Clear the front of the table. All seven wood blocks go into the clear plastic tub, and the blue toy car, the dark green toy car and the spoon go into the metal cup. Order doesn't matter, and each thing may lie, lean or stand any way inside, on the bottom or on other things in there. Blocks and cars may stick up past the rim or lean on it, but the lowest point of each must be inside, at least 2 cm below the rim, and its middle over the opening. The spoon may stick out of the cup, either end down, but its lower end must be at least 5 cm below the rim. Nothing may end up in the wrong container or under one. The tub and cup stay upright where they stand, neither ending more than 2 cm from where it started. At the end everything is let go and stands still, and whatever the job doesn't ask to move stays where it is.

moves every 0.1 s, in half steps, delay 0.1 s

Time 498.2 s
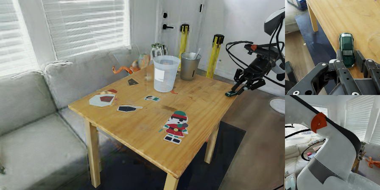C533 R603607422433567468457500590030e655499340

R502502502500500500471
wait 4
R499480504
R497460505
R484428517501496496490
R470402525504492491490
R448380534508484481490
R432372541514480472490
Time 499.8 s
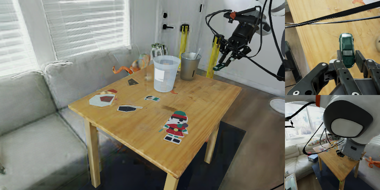C533 R587578436454585474448497585030e651499340

R445436558524486450490
R445446560526486450490
R445452560528486451490
R445458560528488451490
R447464561530490451490
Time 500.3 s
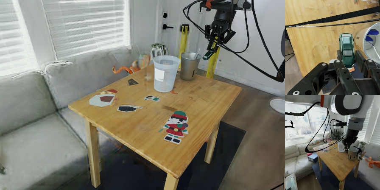C533 R575568446481598489440498580030e641501346

R449470559530490453490
R452476554529492457490
R465480542523494466490
R472482535518496471490
R482482529515496477490
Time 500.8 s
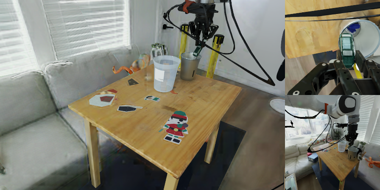C533 R565566456505600506436498577030e630505353

R487480526512498480490
R490480518509498484490
R491480513506498489490
R492482511504498491490
R492482509504500493490
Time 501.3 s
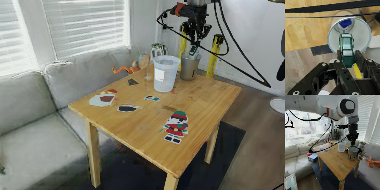C533 R561566460513598512435499576030e625508356

R490484508502500492490
R490484508501500494490
R493484505501498494490
R498484502501498494490
R503482496
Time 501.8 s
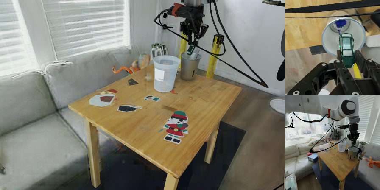C533 R559566463513598513435499576030e623510358

R505482495
R506480493
R506482493
R503484495
R503490496
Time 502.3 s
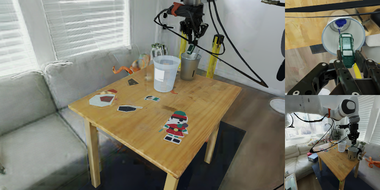C533 R559565462515598513435500576030e622511359

R502496498
hold
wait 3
R500522500
R500544500
R500568500
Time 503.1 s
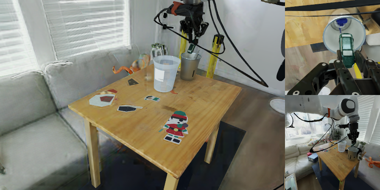C533 R560565462516598513434501576030e622511359

R498580502
R497578504
R498566502
R498552500505502505490
R498540500505502505490
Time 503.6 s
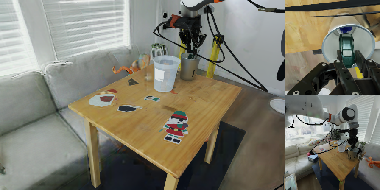C533 R560576462518598511434503575030e621511359

R498532500505502505490
R498528500505502505490
R498524500505502505490
R498518500505502505490
R498516500505502505490
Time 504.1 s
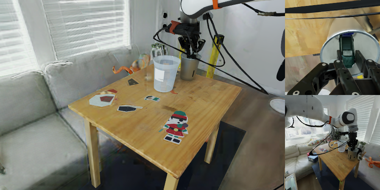C533 R560583462518598512434503575030e621511359

R496518499505502505490
R496518499505502505490
R498514500505502505490
R498510500505502505490
R498506500505502505490
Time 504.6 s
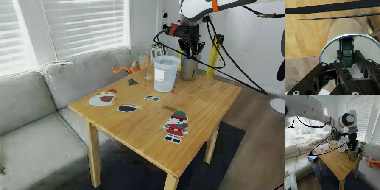C533 R560585462518598512434503575030e621511359

R498504500505502505490
R498502500505502505490
R498502500505502505490
R500502498503502505490
R501500494
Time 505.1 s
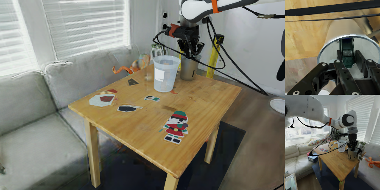C533 R559586463517598513434501575030e622511359

R503496495
R503496495
R501498496
hold
hold
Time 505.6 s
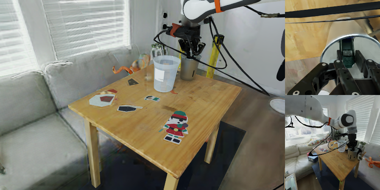C533 R560586462515598513434500575030e623510358

R498502502
R496502501
R495500503
R495494503500500500514
R497486504500500500509
R497458504500500500509
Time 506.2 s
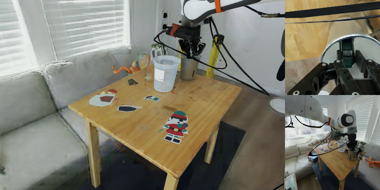C533 R560586462515598513434500575033e623510357

R497432504
R500398500
R505374497
R505402495
R503440496495498495500
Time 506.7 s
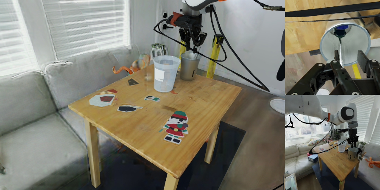C533 R559572462514598516435497576039e623509357

R503478496495498495500
R502498498493496494500
R502504498493496494500
R504504499493498494500
R502502502495498497500
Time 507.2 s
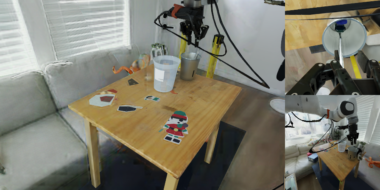C533 R559567462515598515435498576039e623509357

R499500504
R499498504
hold
hold
hold
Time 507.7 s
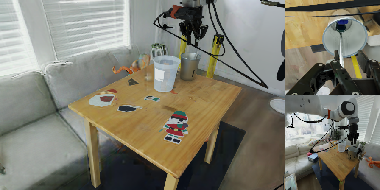C533 R559567462516598514434500575039e622511358

hold
hold
R507490485500500500540
R515478475500500500540
R530458453500500500540
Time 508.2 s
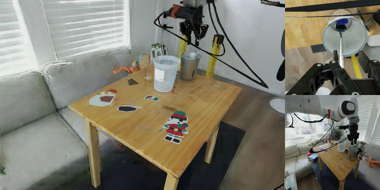C533 R560567462516598513435501576046e623510358

R542442435502500500538
R548436424502498500529
R553438419502498500521
R549452428502498498512
R543466439
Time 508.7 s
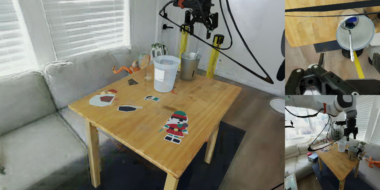C533 R565556454514598512435500576087e628506353

R533486458
R524500472503500495500
R518508483506500493500
R515510489506500493500
R512508490505500495500
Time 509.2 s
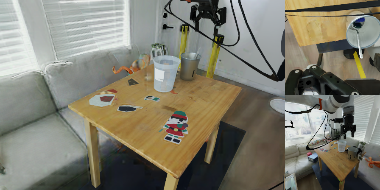C533 R568553449513598511434500575089e632503348

R510504492505500495500
R508500491505500497500
R503498495
hold
hold
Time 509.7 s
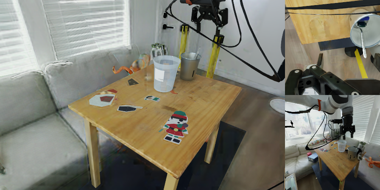C533 R570553447516598512434502575089e633503347

R497502505
R497504505
R497502505
R497502504
R499500504
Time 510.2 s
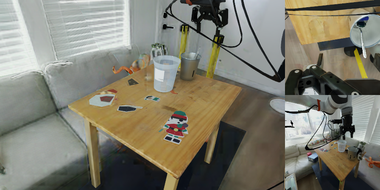C533 R570553447516598513434500575089e634502346

hold
hold
hold
hold
hold
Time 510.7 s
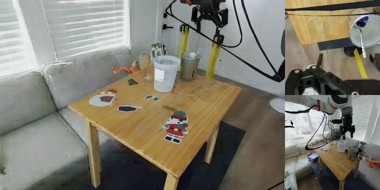C533 R569553447516598513434500575089e634502346

hold
hold
hold
hold
hold
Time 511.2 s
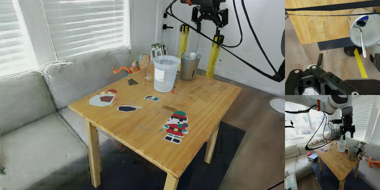C533 R570553447516598513434500575089e634502346

hold
hold
hold
hold
hold
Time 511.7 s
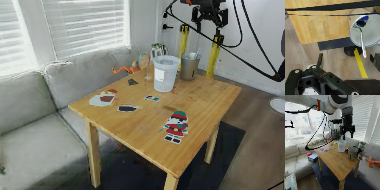C533 R570553447516598513434500575089e634502346

done
